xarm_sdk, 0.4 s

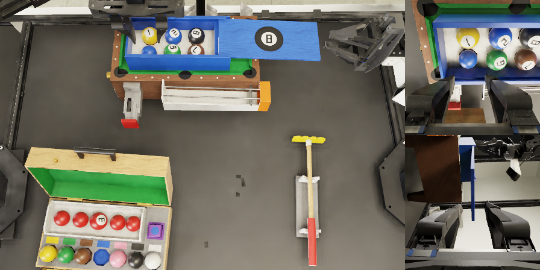R 260 -254 153, 1 100 6, 0 -6 100, 30. L 249 101 197, -3 -1 -100, -2 -100 2, 39. Camera -144 -2 782, 33 0 -95, -1 -100 -1
right.set_servo_cartesian([259.6, -254.3, 152.9, 86.4, -0.1, 179.3])
right.set_gripper_position(397)
left.set_servo_cartesian([249.5, 100.6, 196.6, 179.1, 1.5, -1.2])
left.set_gripper_position(522)

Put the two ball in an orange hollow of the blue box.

right.set_servo_cartesian([259.7, -254.1, 153.0, 86.4, -0.1, 179.3])
right.set_gripper_position(394)
left.set_servo_cartesian([249.0, 102.1, 191.8, 179.7, 2.0, -1.3])
left.set_gripper_position(513)
